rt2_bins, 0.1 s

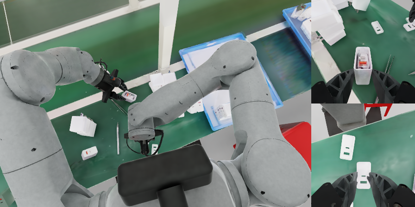R 185 26 35, -8 2 -100, 16 99 1, 23. L 390 73 51, -28 -48 -83, -87 50 0, 28. Camera 77 7 823, 30 -7 -95, -24 -97 0

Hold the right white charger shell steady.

0 144 130 132 136 112 146 196 128 128 128 128 128 128 206
